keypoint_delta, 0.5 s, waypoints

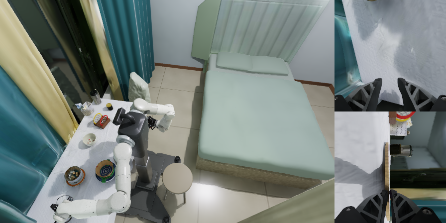R -254 1519 1147, -89 2 46, -2 -100 2, 5. L -709 1327 223, -51 85 14, 79 53 -31, 23. Camera 1519, 0 78 63, 100 0 0

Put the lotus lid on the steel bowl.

R500488500500496500500505500 L500500500504502499496497502
